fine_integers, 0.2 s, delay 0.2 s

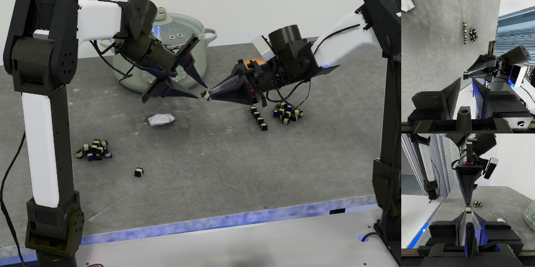R 304 -27 157, -2 97 -23, 100 3 1, 12. L 300 9 173, 2 -74 -67, 2 -67 75, 26. Camera -756 208 748, 83 -16 -53, -19 -98 0
30428,-2688,15731,-13505,-13949,-10809,1218,30025,885,17346,23007,319,156,2571

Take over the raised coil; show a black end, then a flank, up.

30428,-2688,15731,-13488,-13957,-10791,0,30087,165,16632,23008,319,150,2276
